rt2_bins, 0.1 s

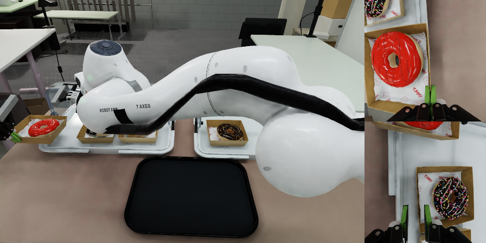R 520 294 88, 27 38 -89, 96 0 29, 23. L 463 519 93, 28 -28 -92, -96 1 -29, 3. Camera -83 -5 546, 82 1 -57, 2 -100 1

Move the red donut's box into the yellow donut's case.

0 124 117 131 128 128 128 185 128 116 128 128 128 128 255
